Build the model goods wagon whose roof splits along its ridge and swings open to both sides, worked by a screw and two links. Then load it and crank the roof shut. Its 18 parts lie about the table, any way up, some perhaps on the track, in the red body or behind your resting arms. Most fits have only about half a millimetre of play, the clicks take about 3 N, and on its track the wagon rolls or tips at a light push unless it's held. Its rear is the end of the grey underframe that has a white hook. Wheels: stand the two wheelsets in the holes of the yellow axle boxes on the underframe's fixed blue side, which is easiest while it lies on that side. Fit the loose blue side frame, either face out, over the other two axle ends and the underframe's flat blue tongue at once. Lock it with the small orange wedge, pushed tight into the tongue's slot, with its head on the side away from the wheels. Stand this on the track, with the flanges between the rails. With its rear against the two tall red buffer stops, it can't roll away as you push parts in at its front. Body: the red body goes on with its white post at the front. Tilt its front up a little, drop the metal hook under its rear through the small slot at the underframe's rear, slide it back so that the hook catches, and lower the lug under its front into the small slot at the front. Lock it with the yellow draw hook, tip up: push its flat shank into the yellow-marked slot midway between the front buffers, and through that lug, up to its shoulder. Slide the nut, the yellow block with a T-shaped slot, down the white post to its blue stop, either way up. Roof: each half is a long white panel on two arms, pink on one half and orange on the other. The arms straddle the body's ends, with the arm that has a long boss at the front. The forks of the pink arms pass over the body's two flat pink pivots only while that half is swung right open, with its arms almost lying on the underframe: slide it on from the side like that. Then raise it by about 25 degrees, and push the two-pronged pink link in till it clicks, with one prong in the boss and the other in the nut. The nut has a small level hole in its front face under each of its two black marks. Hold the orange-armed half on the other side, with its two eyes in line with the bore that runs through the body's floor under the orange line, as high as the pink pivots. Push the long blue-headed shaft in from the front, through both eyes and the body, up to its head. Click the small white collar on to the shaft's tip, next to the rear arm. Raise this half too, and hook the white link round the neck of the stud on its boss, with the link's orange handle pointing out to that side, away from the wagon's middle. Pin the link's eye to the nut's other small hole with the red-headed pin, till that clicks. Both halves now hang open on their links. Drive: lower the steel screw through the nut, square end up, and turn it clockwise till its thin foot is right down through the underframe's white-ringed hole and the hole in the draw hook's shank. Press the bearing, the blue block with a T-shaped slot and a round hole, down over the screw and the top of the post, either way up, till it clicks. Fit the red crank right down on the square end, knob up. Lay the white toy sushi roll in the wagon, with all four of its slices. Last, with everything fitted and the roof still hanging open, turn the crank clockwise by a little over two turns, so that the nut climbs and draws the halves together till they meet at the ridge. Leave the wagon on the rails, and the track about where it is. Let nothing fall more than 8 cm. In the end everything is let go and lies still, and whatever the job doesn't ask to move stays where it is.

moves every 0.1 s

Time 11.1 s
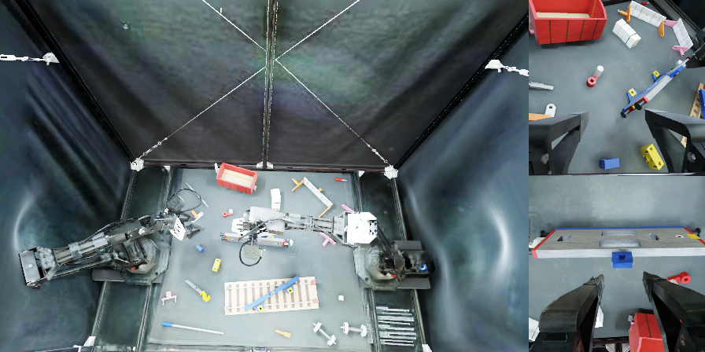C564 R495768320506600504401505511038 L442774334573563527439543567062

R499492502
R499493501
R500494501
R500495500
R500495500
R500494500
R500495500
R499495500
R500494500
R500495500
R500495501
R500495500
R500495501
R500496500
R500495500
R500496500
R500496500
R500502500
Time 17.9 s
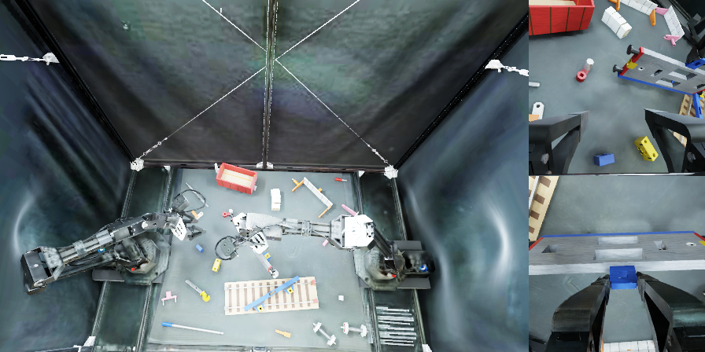C564 R491767317505600498443504582025 L444776332575564514446548569061

R496498488500521500490 L522496493481509494494
R496497487500521500490 L525494492480510494493
R496498486500521500490 L525493491481512493500
R495498486500521501490 L525494492481512493494
R495498487500522501490 L525494492482512493500
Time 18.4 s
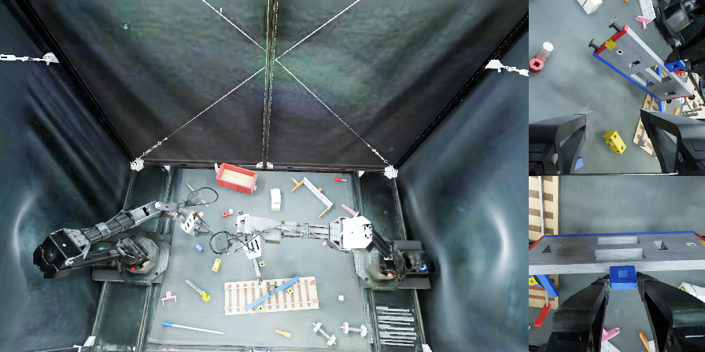C564 R490766315504600497472504596025 L453777328578560485459568561052

R495498487500522501490 L524494491482513494495
R495497487500521500490 L524493491482513493500
R496496487500521500490 L523493492482513493495
R496497487500521500490 L523492492482513493500
R495497487500522501490 L523492492482513493495
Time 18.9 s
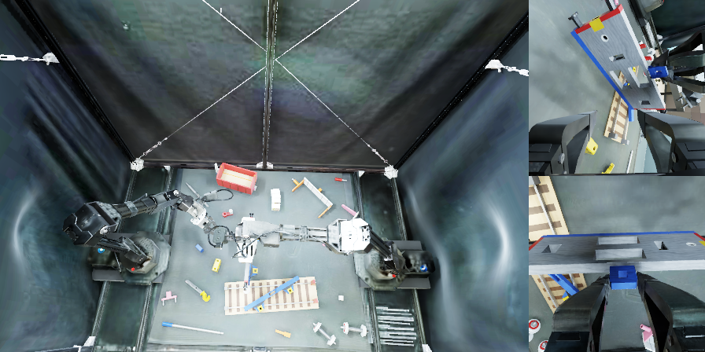C564 R490765313503600495511504599025 L464777324575545452476587543044

R495498488500522501490 L523491491483513492500
R495497487500522501490 L524491490483514492495
R496497487501521500490 L523490488483514492500
R496497487501521500490 L523490488483514492494
R496498487500521500490 L522490488483514492500
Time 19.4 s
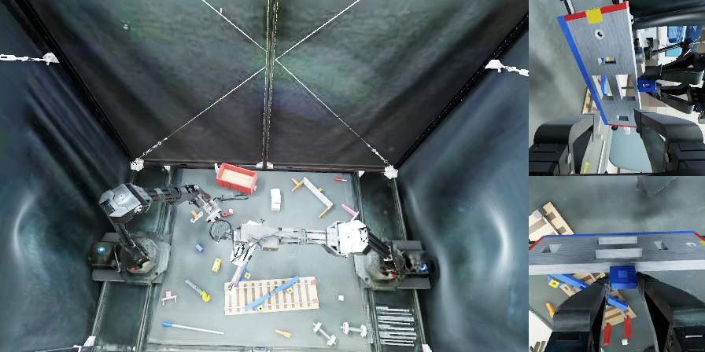C564 R490764310502600495542504590025 L473778321568526431487596524037

R496497490500513501490 L523491488482514491493
R497498494501505501490 L522491489482514491495
R498499497 L516497492487511493500
R498499498 L510502495492507494500
R498500497 L506503497496504495500
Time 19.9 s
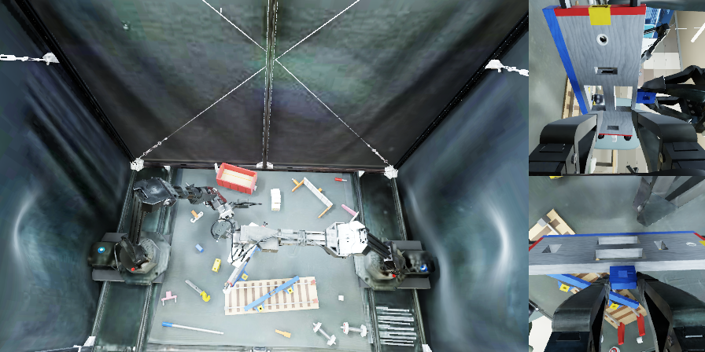C564 R490764309501600495552504585025 L481781317555504417495600502031

R498499497 L504501498497502496500
R498499496 L504499498498502496500
R498499496 L503498499499502495500
R499500497 L503498498499502495500
R499499499 L503498498498502495500
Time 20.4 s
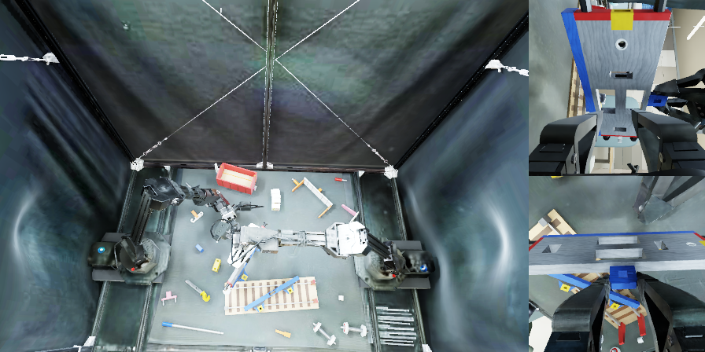C564 R489764308501600495552504585025 L483786316553501415496600499031

R499500499 L503496498498502496500
R499500499 L502493498499501496500
L502491498500501496500
R499499499 L501489499500501496500
R499499499 L501489499501501496500
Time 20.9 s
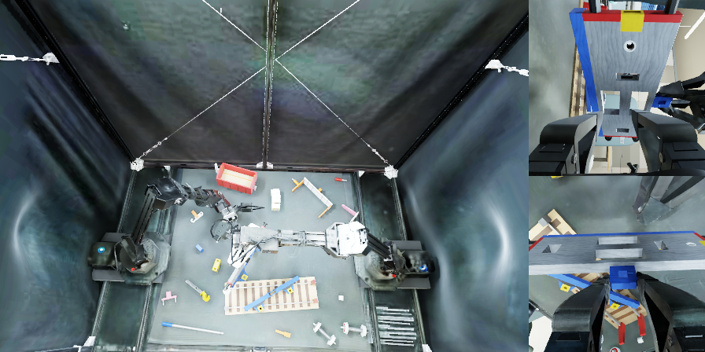C564 R489764308501600495552504585025 L483787316553500415496600497031

R499500499 L501488500501501496500
L500489499500501496500
R499499498 L500489499500501496500
R499499498 L500489499500501496500
R499499498 L501489499501500496500
L500490499501501496500
L501489499501501496500
R499499499 L500490498500501496500
L500489499500500496500
R499499499 L503489493500500496500
L506488489500500496500
L506489487501501496500
L505491488500501497500
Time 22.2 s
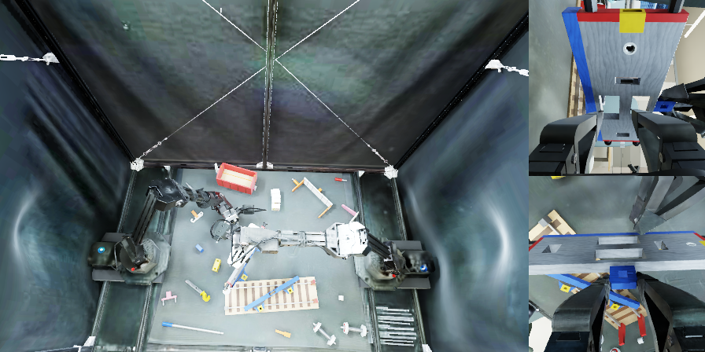C564 R489764308501600495552504585025 L485787313552500415497600497031

L504491490500500497500
L504492491499499497500
L503493491499500497500
L502493492
L500492495
